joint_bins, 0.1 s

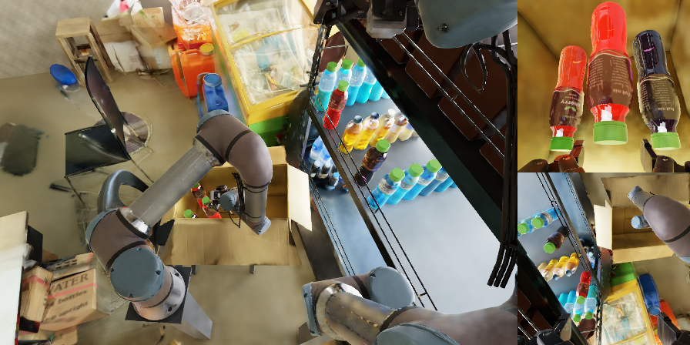R joints 103 -109 68 -77 -98 13, 334 -126 654, 50 -3 -86, 1 100 -2, 87. L joints 48 -17 106 -147 -47 -131, 503 278 -311, 17 78 -61, -97 22 1, 61. Camera -173 18 932, 57 1 -82, 6 -100 3

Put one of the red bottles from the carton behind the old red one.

128 128 128 128 128 128 254 129 131 127 126 129 130 177
